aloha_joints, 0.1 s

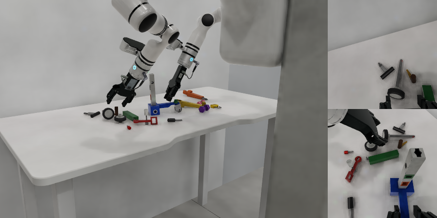R joints 58 97 -148 -66 76 39 -11, 390 -2 66, 20 39 -90, 89 -45 0, 31. L joints -35 -106 139 85 -2 -75 -60, 434 210 72, 60 20 -78, -8 -95 -31, 57. Camera -465 763 318, 73 -63 -26, -65 -76 0
[-0.613, -1.849, 2.433, 1.487, -0.028, -1.305, -1.044, 0.92, 1.014, 1.699, -2.583, -1.153, 1.328, 0.687, -0.195, 0.51]

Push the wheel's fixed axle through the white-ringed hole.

[-0.703, -1.823, 2.427, 1.416, -0.166, -1.302, -0.890, 0.94, 1.014, 1.699, -2.583, -1.153, 1.328, 0.687, -0.195, 0.51]
